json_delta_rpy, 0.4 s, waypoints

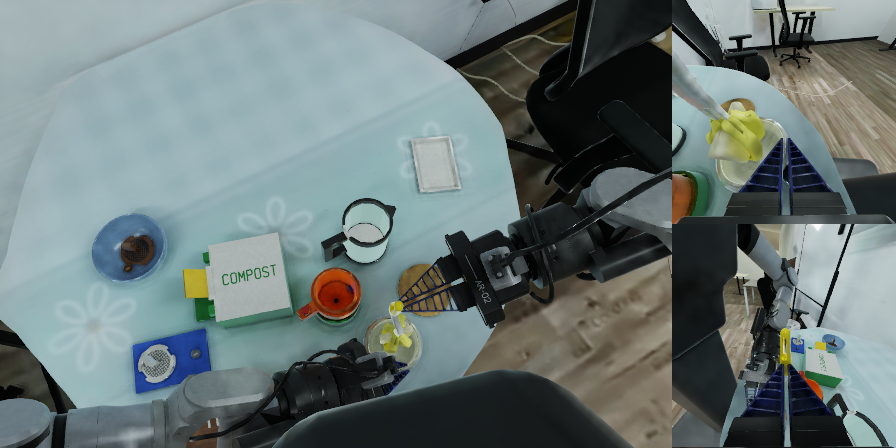R 261 -108 263, -13 97 -21, 98 17 15, 7. L 197 -118 53, 6 -89 -46, -100 -7 0, 9. Camera 148 7 867, 37 -9 -92, -23 -97 0

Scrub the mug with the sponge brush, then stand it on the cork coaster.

{"right": {"position": {"x": 1.3, "y": 0.2, "z": -25.4}, "rotation": {"roll": 0.1, "pitch": 0.2, "yaw": -0.3}, "grip": 0.00}, "left": {"position": {"x": 0.2, "y": 0.0, "z": 0.0}, "rotation": {"roll": 0.1, "pitch": 0.0, "yaw": 0.0}, "grip": 0.00}}
